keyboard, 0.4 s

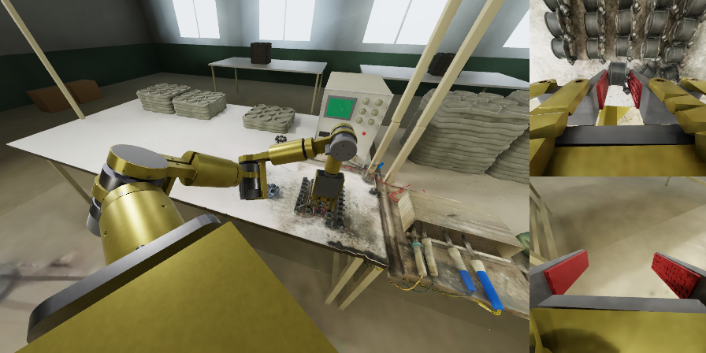R 717 932 -21, 59 65 48, 62 0 -78, 83. L 224 583 467, 0 100 -1, 97 -1 -23, 26. Base. Head 50 40. Camera 651, 0 64 77, 100 -1 0

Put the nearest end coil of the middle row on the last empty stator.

L> d1 r16 s2 x26
